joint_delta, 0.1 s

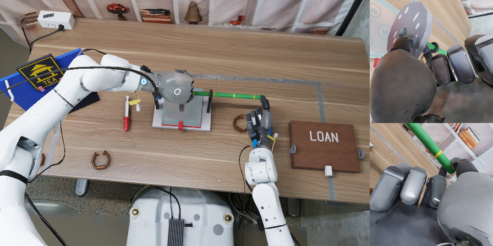R joints -69 -19 -10 -112 78 8 -36, 594 -262 152, 89 26 37, -39 0 92, 11, tips -55 -154 228, -55 -174 228, -28 -136 138, -7 -141 132, 7 -153 121. L joints -6 43 61 -92 99 -52 29, 585 16 196, 68 -11 -73, -3 -99 12, 11, tips -60 156 217, -60 177 218, -32 148 126, -15 158 120, 5 161 111. Camera 110 -17 1036, 39 2 -92, 5 -100 0

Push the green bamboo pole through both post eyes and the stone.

R508521470503473514487489t500500500i500500500 L500500500500500500500489i500500500
